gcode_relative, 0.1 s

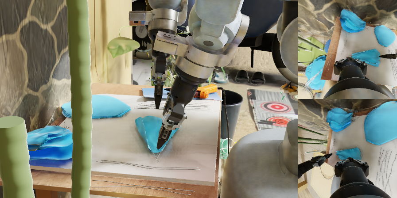R 347 67 63, -5 47 -88, 25 -85 -47, 0. L 305 231 37, 36 -6 -93, 18 -97 13, 4. Camera 130 1038 439, 22 -91 -34, -97 -24 0

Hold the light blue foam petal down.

T2 G91 G1 X8.0 Y-10.5 Z3.3 A-3.0 B1.7 C-0.1 S0.0
